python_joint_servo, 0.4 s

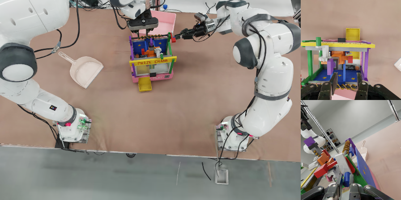R joints 41 32 -32 -109 94 82 -107, 512 -128 253, -28 95 -17, 85 16 -50, 14. L joints -23 4 -31 -94 2 98 115, 370 78 425, 0 0 -100, -22 98 0, 36. Camera -207 10 1090, 32 1 -95, 5 -100 1
right.servo_j([0.718, 0.565, -0.566, -1.908, 1.640, 1.437, -1.872])
right.gripper.move(0.014)
left.servo_j([-0.398, 0.068, -0.541, -1.642, 0.042, 1.712, 2.014])
left.gripper.move(0.036)

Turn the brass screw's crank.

right.servo_j([0.706, 0.582, -0.560, -1.886, 1.659, 1.431, -1.866])
right.gripper.move(0.000)
